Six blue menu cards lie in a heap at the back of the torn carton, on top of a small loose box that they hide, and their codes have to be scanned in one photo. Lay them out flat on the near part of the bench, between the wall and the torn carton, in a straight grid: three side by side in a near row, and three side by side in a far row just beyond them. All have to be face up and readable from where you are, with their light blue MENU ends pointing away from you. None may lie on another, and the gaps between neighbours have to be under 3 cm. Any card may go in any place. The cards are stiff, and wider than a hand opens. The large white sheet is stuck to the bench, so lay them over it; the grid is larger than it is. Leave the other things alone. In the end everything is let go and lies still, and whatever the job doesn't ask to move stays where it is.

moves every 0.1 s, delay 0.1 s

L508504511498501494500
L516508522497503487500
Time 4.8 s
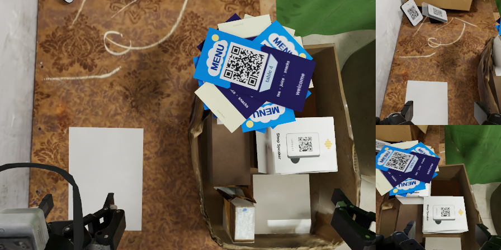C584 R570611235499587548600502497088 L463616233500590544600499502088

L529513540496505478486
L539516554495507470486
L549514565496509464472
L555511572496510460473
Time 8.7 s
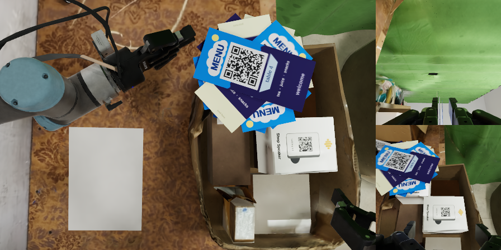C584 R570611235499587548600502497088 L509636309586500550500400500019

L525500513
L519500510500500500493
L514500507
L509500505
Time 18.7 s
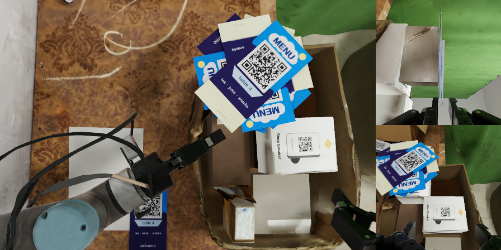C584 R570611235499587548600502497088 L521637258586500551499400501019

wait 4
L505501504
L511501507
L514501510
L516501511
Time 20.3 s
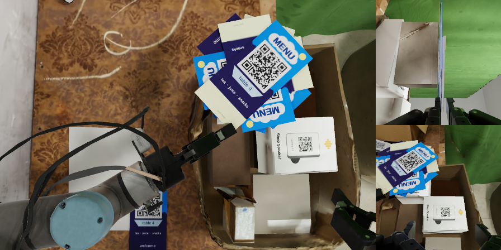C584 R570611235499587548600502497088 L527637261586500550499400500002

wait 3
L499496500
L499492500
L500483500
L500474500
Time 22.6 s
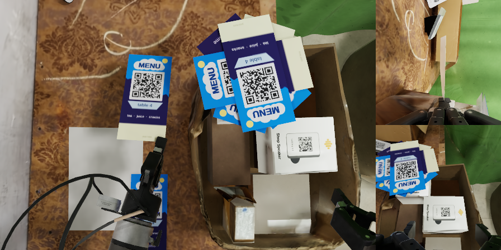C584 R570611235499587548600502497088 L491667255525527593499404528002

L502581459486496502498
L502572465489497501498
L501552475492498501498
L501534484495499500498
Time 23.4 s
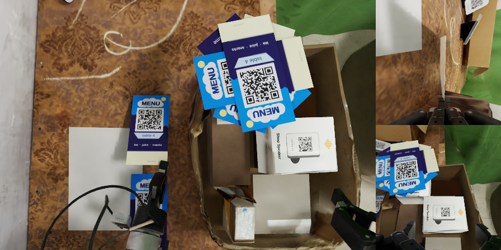C584 R570611235499587548600502497088 L491691243521540589500409541002

hold
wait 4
L499504502
L498508502
L498509502
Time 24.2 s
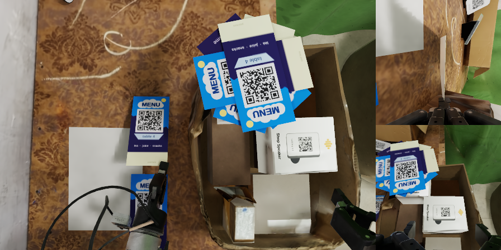C584 R570611235499587548600502497088 L491691243521540589499409541002

L498508502
L499506501500500501523
L499504501500500501523
L500506499498500501523
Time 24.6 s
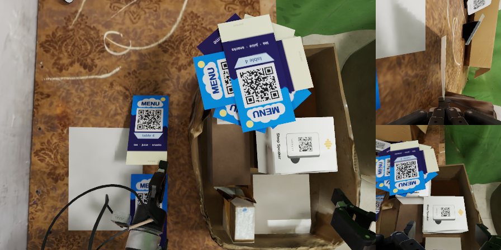C584 R570611235499587548600502497088 L491693243521540589499409541002

L500509498495499500523
L500518495492500500508
L500526493489500500500
L500533492487500500500
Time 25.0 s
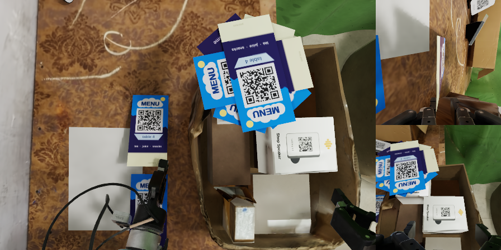C584 R570611235499587548600502497088 L491696242521544587499411545025

L500538492487500500500
L500535493488500500500
L500532495490500500500
L501522492493500500500
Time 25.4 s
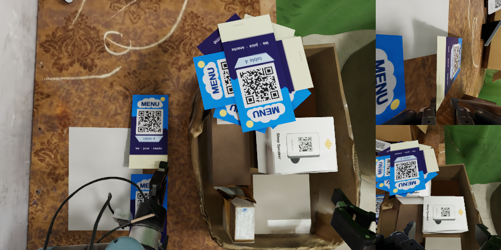C584 R570611235499587548600502497088 L490705241521553582500416554024

L501514489495500500500
L501507484
L501503480
L501486487501500500500
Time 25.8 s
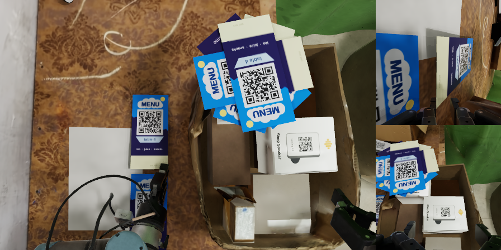C584 R570611235499587548600502497088 L491708238521556580500418557024

L502469495504500500500
L503447507508501501500
L504431516512501501500
L507415523517502502500
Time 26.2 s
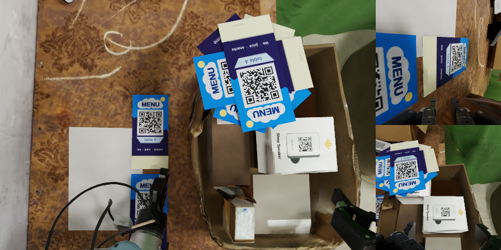C584 R570611235499587548600502497088 L491700237521553582500416554024

L509405527521502502500
L516399528524503502500
L522396529525503502500
L535400529525505501500
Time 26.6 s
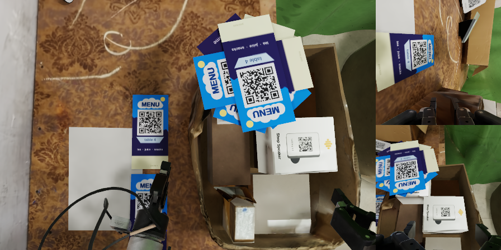C584 R570611235499587548600502497088 L494677244522538590502408539024

L547404529525507500500
L561413527524510499495
L571420525522512498495
L575431521519512497495
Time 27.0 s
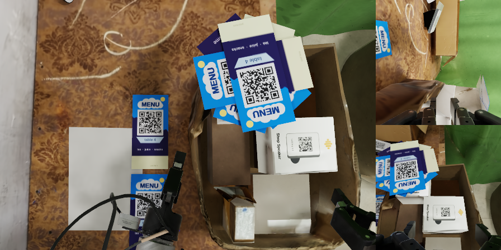C584 R570611235499587548600502497088 L506655250528519594503402519024

L576440519517512497490
L570452517514511497500
L564461517512510497500
L547474513509507498500
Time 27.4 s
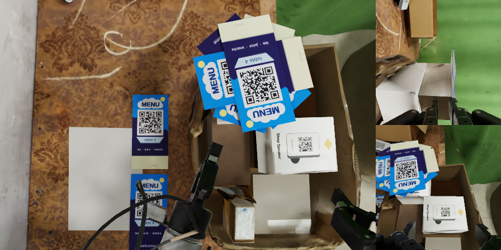C584 R570611235499587548600502497088 L523642254538505592501400505014

L531484509506505498505
L517491505503503499505
L509495503502502500505
L504497502501501500505
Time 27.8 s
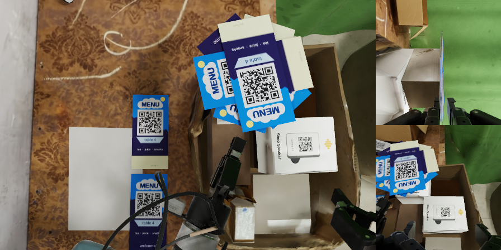C584 R570611235499587548600502497088 L530638256541501591500400501019

L503498501
hold
hold
hold
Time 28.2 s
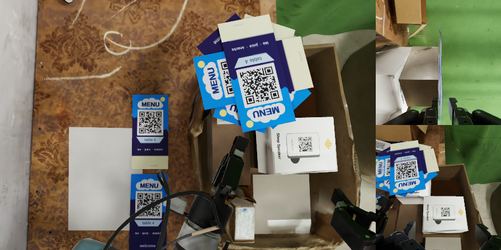C584 R570611235499587548600502497088 L531637256542500591500400500019

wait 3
L500501504
L502502507
L504502511
L505501514
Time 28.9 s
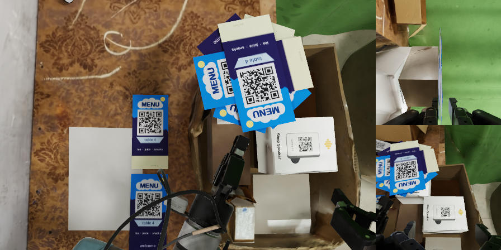C584 R570611235499587548600502497088 L532638257542500591500400500019

L505500513500500500493
L504500511500500500493
L503500507500500500493
L502500505
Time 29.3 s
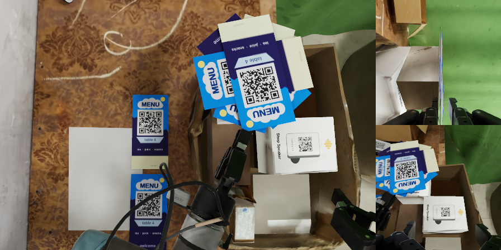C584 R570611235499587548600502497088 L533638260542500591500400500013

L502500503500500500487
L501500502500500500488
L501500501500500500488
hold
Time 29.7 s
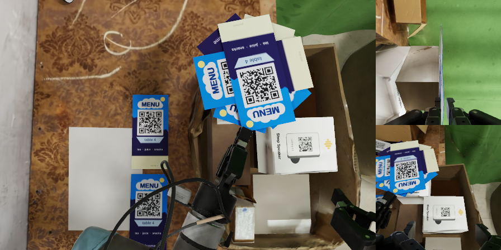C584 R570611235499587548600502497088 L533638261542500591500400500002

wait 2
L500496500
L500492500
L500483500
L500475499
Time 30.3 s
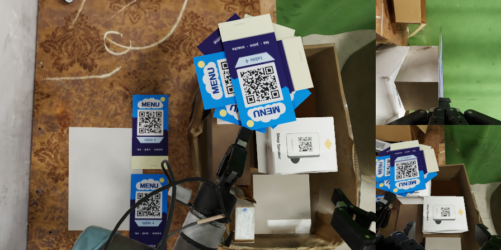C584 R570611235499587548600502497088 L533637261542500591500400500002

L513478493501507502498
L525483486501513504498
L542491475503523506498
L555497467504531508498
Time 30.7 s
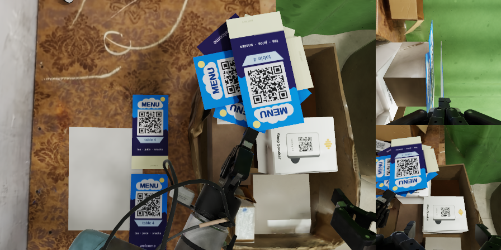C584 R570611235499587548600502497088 L537632259548501588502400500002

L562499457506537508498
L566500451507542508498
L562498445508545507498
L558496442509546506498
